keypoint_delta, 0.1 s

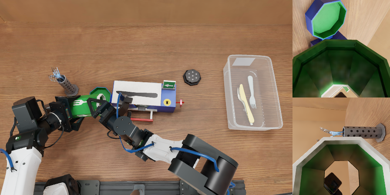R -188 700 230, -77 16 62, 16 99 -5, 89. L -247 707 230, 49 60 63, -13 -66 74, 75. Camera 861, -1 94 35, 100 1 0

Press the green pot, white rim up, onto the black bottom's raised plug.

R500500500501504500499496500 L500500500506527469495472530
